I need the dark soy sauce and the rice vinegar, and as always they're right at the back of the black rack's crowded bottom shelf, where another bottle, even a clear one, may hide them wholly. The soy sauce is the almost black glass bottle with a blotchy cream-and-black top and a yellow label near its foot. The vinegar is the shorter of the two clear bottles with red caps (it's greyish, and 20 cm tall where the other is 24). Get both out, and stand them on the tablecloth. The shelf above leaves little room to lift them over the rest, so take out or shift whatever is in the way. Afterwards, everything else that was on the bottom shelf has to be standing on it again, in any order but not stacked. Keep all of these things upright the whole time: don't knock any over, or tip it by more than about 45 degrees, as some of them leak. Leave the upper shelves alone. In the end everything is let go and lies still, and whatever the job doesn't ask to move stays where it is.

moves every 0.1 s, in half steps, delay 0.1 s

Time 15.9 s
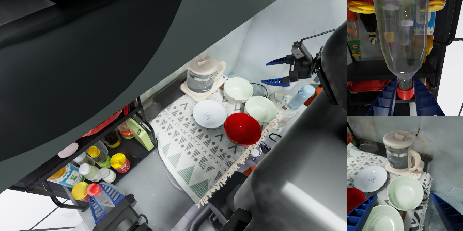C560 R601641385425556535541498591102e674601298 L443635267425505566433500425028e545618178

L434514453499490501490
L461516477
L480520489
L494514497
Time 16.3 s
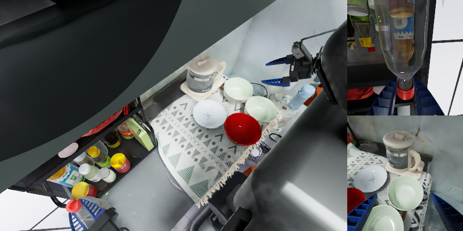C560 R601641385425556535541498591102e674601298 L432638259422504562438500422028e539618177

L499508499
L500504500
L499504499
L499504499
L499504499
L499504499
L499504499
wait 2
L500502500499500499516
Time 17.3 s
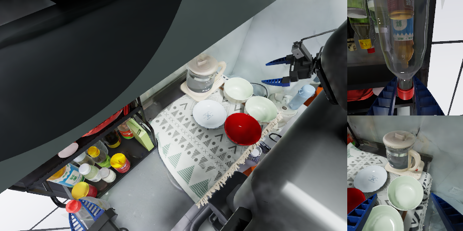C560 R601641385425556535541498591102e674601298 L432638259422504562438500422028e538618177

L500502500499500499516
L514504494500500497512
L528508488499500496500
L544512492496500493500
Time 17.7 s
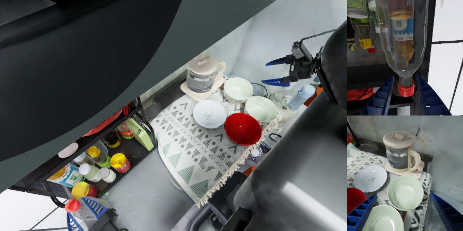C560 R601641385425556535541498591102e674601298 L433638258422505562438500422043e539617176

L552512498494502492500
L550510520494506492500
L544510540491508492500
L531506580491512492500
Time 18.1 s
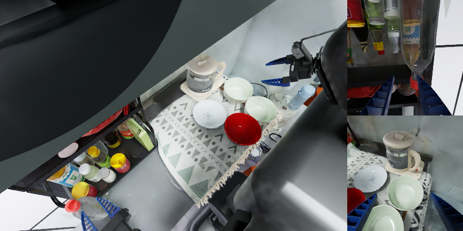C560 R601641385425556535541498591102e674601298 L442640261424511564435500424043e544615176

L520506609491516489500
L505498630494518492500
L494498636493518493500
L488500639493520493500
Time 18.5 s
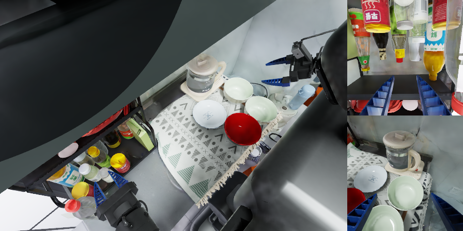C560 R601641385425556535541498591102e674601298 L445643279432521570428499430043e540624182

L484500637493520493500e392554577
L482502625494518494500
L482502613493516496500
L488506578494512497500
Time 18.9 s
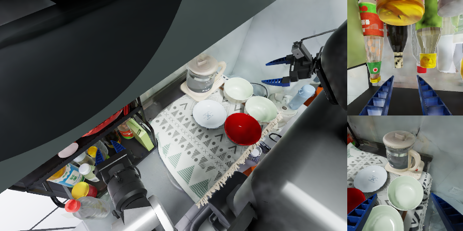C560 R601641385425556535541498591102e674601298 L442644309444529577419500441043e519636199

L492500551499508499500
L498504523
L502502507
L503504500
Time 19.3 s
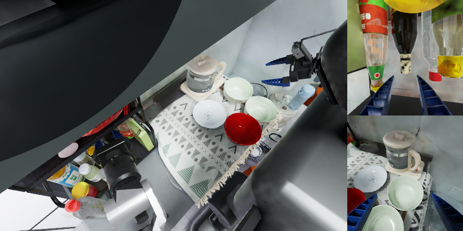C560 R601641385425556535541498591102e674601298 L440644318448531580416500445043e511637206

L503504500
L503504500
L503504500
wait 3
L493502510
L488502519
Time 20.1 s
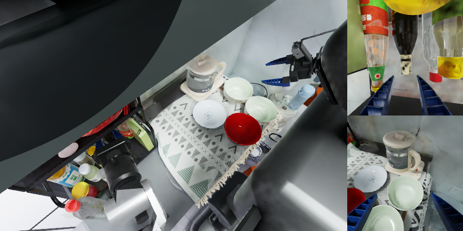C560 R601641385425556535541498591102e674601298 L440645318448531579416500445043e510637207

L475506537
L467512551
L472508543
L482504530503500503500
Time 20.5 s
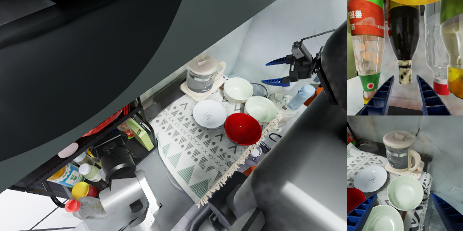C560 R601641385425556535541498591102e674601298 L435647325448532579416500445043e506638213

L490502516
L497500506
hold
hold
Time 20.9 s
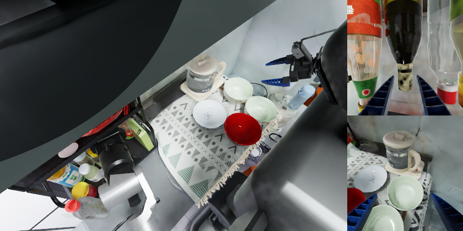C560 R601641385425556535541498591102e674601298 L433647328448531580416500445043e505638216

L500498500500500500471
L500498500500500500471
L499498501501500501483
L500498500501500501488
